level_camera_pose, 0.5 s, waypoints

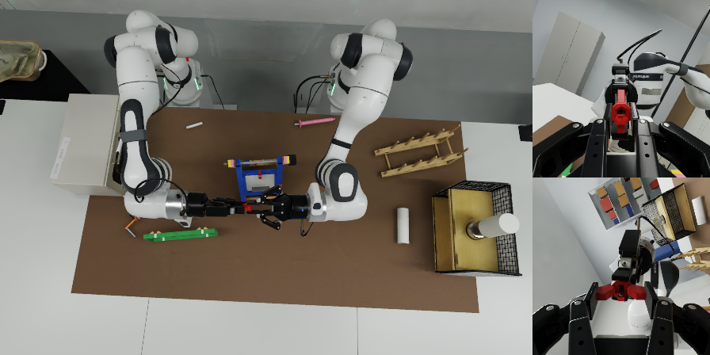R -70 1028 197, 99 -7 -8, 10 90 42, 56. L -47 1026 197, -99 -15 -4, 3 -43 90, 24. Camera 1449, 0 96 27, 100 0 0
R483757299599493492510590542056 L488757299401485496503457590024

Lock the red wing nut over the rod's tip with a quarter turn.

R482757300599493492509590542016 L488757300401485496503457590040
